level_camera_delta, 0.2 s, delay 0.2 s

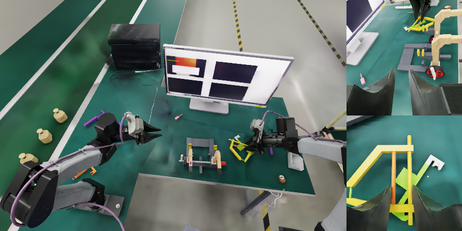R 352 824 448, -77 55 33, 42 5 91, 30. L -59 657 418, 98 2 18, 17 22 -96, 19. Camera 869, 0 79 61, 100 0 0

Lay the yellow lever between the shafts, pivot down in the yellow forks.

R510486454509498503470 L500500500500500500499
